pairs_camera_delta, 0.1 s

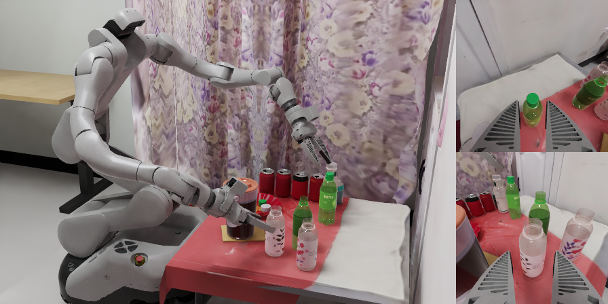R 122 240 1688, 74 39 54, 45 30 -84, 84. L 359 38 1898, 45 85 -27, -77 22 -60, 52. Camera 930, 0 -94 -34

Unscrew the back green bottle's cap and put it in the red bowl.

R: position x=+1 y=-13 z=-5 rotation rx=+0.1 ry=+0.1 rz=+0.0 grip=+5 | L: position x=+9 y=+15 z=-6 rotation rx=+0.0 ry=+0.0 rz=-0.1 grip=+1
